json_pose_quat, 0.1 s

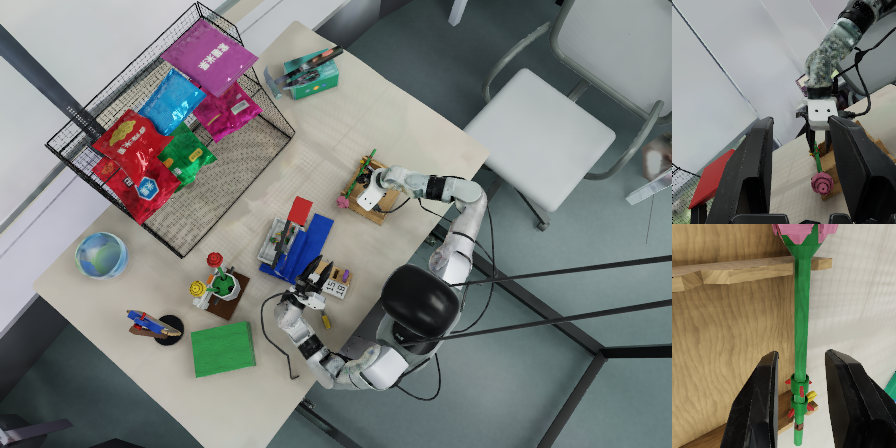R 329 -261 68, 55 7 -83, 83 8 55, 25. L 253 14 197, 0 -96 29, -80 -17 -58, 30. Camera 93 189 1331, 17 -23 -96, -80 -60 0
{"right": {"position": [0.329, -0.261, 0.068], "rotation": [0.188, 0.641, 0.710, 0.220], "gripper": 0.025}, "left": {"position": [0.253, 0.014, 0.197], "rotation": [0.358, 0.264, -0.533, 0.719], "gripper": 0.030}}

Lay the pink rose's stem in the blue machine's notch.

{"right": {"position": [0.343, -0.262, 0.050], "rotation": [0.192, 0.642, 0.710, 0.219], "gripper": 0.026}, "left": {"position": [0.253, 0.014, 0.196]}}
